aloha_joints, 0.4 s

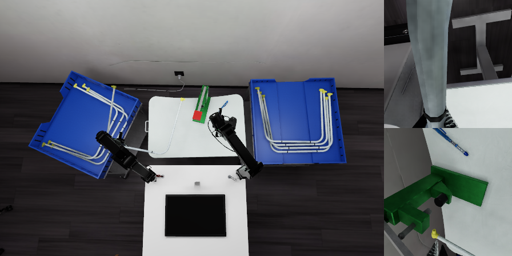R joints 35 89 92 -63 15 128, 340 -131 317, 52 5 -85, -85 15 -50, 3. L joints 49 106 74 -72 13 -26, 207 485 134, -8 -29 -95, 98 -22 -1, 13. Camera 6 3 1712, 20 1 -98, -3 -100 -2
[0.862, 1.847, 1.286, -1.249, 0.223, -0.456, 0.14, 0.607, 1.547, 1.601, -1.100, 0.255, 2.227, 0.03]

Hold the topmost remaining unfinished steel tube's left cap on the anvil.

[1.011, 1.981, 1.431, -1.237, 0.328, -0.720, 0.00, 0.221, 1.351, 1.319, -1.054, 0.027, 1.870, 0.08]
